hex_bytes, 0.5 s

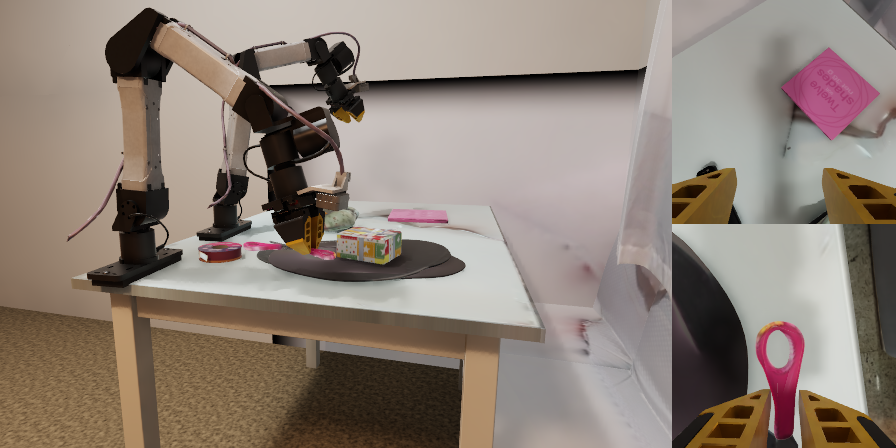R -47 170 719, 29 95 -15, -46 0 -89, 16. L 54 -77 1426, 50 79 36, 59 0 -81, 50. Camera 243, 0 18 98, 100 0 0

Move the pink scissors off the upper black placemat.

57487172D7EB815821E66800800800800800800774
